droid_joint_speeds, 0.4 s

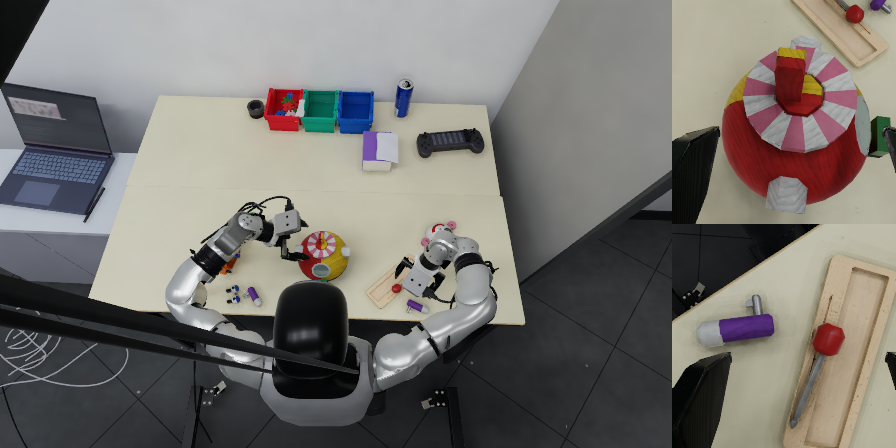R joints -91 -77 110 23 21 -62 65, 223 -212 94, -24 30 -92, 56 82 12, 77. L joints -74 65 -52 -2 -53 36 -54, 308 55 174, 10 -77 -64, -99 -11 -2, 83. Camera -110 -47 1058, 47 3 -88, 2 -100 -2

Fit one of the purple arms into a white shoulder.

[0.08, -0.02, -0.04, -0.03, -0.36, -0.03, -0.14, 0.09, 0.00, 0.00, 0.00, 0.00, 0.00, 0.00, 0.00, 0.01]
